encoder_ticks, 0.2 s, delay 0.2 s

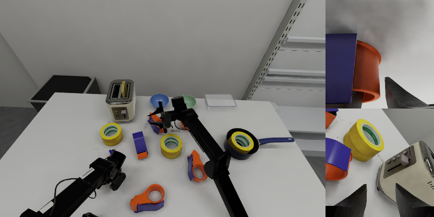R joints 30 155 158 -40 -53 -79, 488 119 143, 7 94 -35, 65 22 73, 36. L joints -18 68 40 -53 -37 103, 214 346 35, 25 53 -81, -90 44 1, 25. Camera -65 38 802, 70 2 -72, 4 -100 2
2389,3814,3842,1587,1447,1144,36,1848,2820,2498,1443,1630,3225,25

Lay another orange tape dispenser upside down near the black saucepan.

2387,3815,3814,1599,1437,1148,35,1848,2820,2498,1443,1630,3225,26
